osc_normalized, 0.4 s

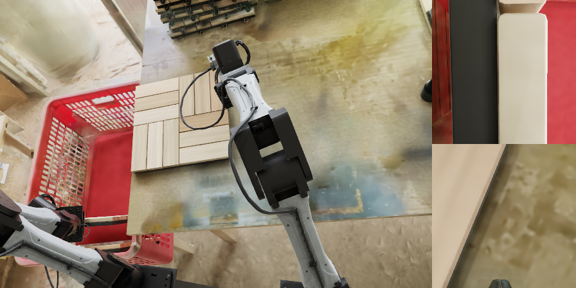R 519 19 45, 45 29 -84, 54 -84 0, 0. L 146 514 -83, 19 45 -87, 96 12 27, 24. Camera -4 -213 857, 39 29 -88, 12 -96 -26

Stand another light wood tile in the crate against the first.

[0.000, 0.003, -0.017, -0.004, 0.008, 0.001, 1.00, 0.018, 0.024, -0.013, 0.020, -0.016, -0.012, 1.00]
